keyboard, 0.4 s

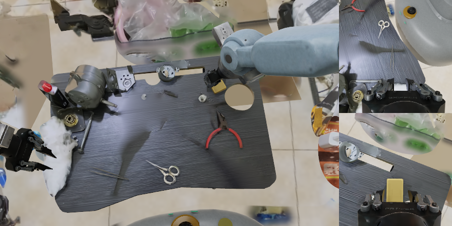R 133 1097 418, -8 98 16, 89 0 45, 52. L -273 965 165, 41 90 -11, -26 0 -97, 25. Camera 1126, 0 96 28, 100 0 0

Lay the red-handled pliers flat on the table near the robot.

R> a7 r19 s34 e3 x5
